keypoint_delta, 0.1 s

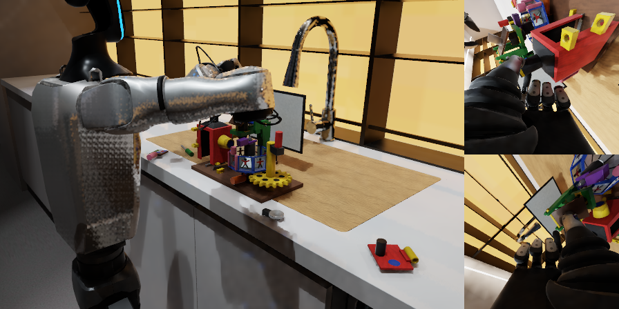R 12 167 861, 53 73 44, 5 49 -87, 23, tips -6 -76 142, -4 -115 143, 3 -82 91, 19 -84 92, 32 -91 85. L -48 223 973, 63 27 -73, 76 0 65, 21, tips -2 85 137, -1 121 139, 6 89 85, 19 95 85, 32 100 78. Camera 378, 0 33 94, 100 0 0

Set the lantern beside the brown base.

R500500500500498504500502496t500499500i500501500 L500505500484500486516500513t500500500m500500500r500500500
